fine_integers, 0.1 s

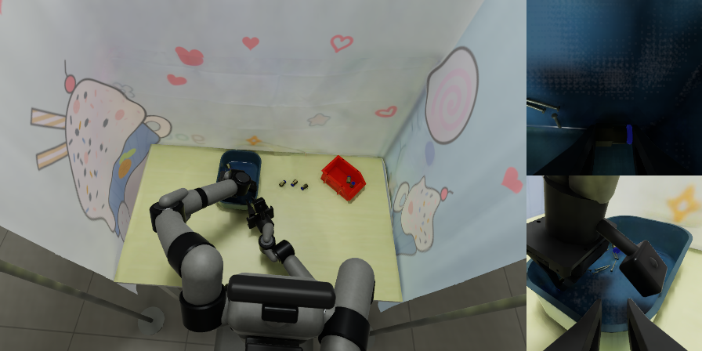R 412 104 76, 82 54 -18, 55 -84 0, 20. L 457 217 21, -5 32 -95, -99 -14 1, 29. Camera -100 34 1182, 49 2 -87, 8 -100 2
41165,10364,7575,-20777,-6207,-17310,2020,45676,21670,2145,-21956,19034,3738,2880

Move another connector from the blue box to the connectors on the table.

40775,10381,6713,-21050,-6345,-17002,2049,45676,21670,2145,-21956,19034,3738,0
